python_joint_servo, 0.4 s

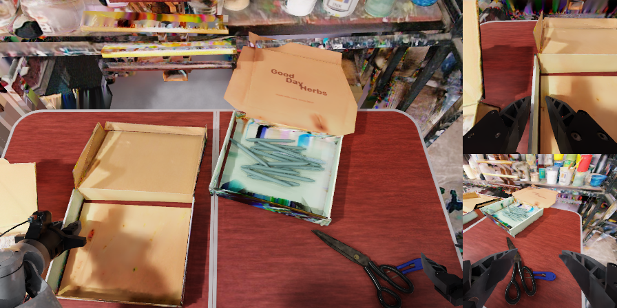R joints -130 -76 151 -121 9 28 71, 250 -416 166, 75 29 -59, 35 -94 -1, 79. L joints 100 -95 -131 -112 40 39 -64, 352 386 29, 65 -3 -76, -5 -100 0, 23. Camera 103 -4 835, 48 0 -88, 0 -100 0
right.servo_j([-2.275, -1.330, 2.636, -2.114, 0.151, 0.496, 1.242])
right.gripper.move(0.079)
left.servo_j([1.746, -1.660, -2.289, -1.946, 0.702, 0.689, -1.114])
left.gripper.move(0.023)

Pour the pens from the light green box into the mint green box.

left.servo_j([1.754, -1.654, -2.292, -1.972, 0.704, 0.709, -1.136])
left.gripper.move(0.026)
